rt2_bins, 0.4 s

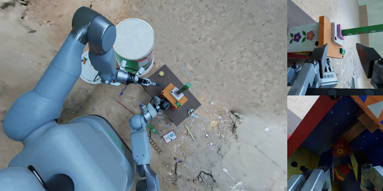R 509 -24 214, 98 -10 -19, 7 -70 72, 24. L 458 95 338, 61 -74 -28, 2 -34 94, 43. Camera 274 3 1205, 9 11 -99, 77 -64 0

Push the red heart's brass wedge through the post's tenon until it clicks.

0 128 128 128 128 128 128 255 128 135 150 87 150 158 151
